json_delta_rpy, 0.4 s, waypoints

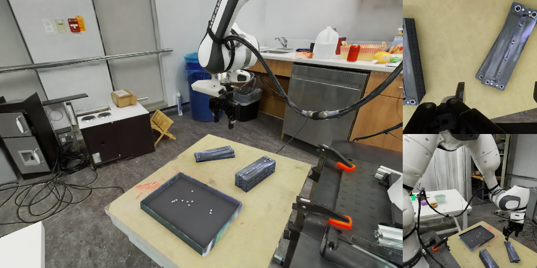R 553 -142 48, 0 1 -100, 96 -27 0, 78. Camera 180 489 398, 54 -70 -47, -81 -59 -4

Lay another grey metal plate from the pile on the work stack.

{"arm": {"position": {"x": 42.7, "y": 4.4, "z": -85.6}, "rotation": {"roll": -0.2, "pitch": 0.0, "yaw": -15.9}, "grip": 0.88}}
